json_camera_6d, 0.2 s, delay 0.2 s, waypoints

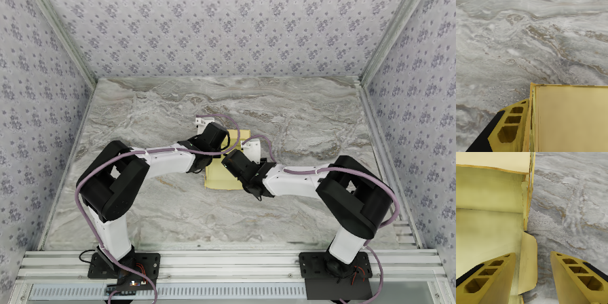R 79 38 915, 7 -26 96, 99 -6 -8, 45. L -75 -32 952, -2 -26 97, 100 0 2, 5. Camera 855, -1 -50 -86
{"right": {"position": [0.079, 0.038, 0.915], "rotation": [-0.078, -0.963, -0.256, 0.995, -0.059, -0.084], "gripper": 0.045}, "left": {"position": [-0.075, -0.032, 0.952], "rotation": [0.004, -0.967, -0.256, 1.000, 0.000, 0.017], "gripper": 0.005}}

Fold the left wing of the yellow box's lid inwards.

{"right": {"position": [0.085, 0.045, 0.930], "rotation": [-0.090, -0.957, -0.276, 0.991, -0.060, -0.117], "gripper": 0.046}, "left": {"position": [-0.075, -0.032, 0.953], "rotation": [0.003, -0.966, -0.259, 1.000, -0.001, 0.016], "gripper": 0.000}}
